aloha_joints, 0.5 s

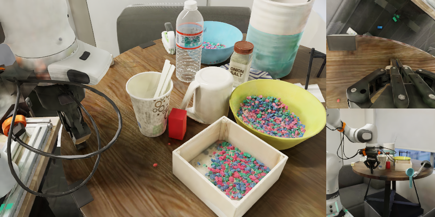R joints 1 -43 -14 -164 -12 122 -35, 301 -64 13, 0 0 -100, -54 84 0, 6. Camera 464 -421 407, 1 75 -66, 100 -4 -3
[0.026, -0.751, -0.246, -2.865, -0.203, 2.128, -0.603, 0.07]

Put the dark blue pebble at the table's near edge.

[0.030, -0.768, -0.244, -2.837, -0.195, 2.089, -0.608, 0.23]
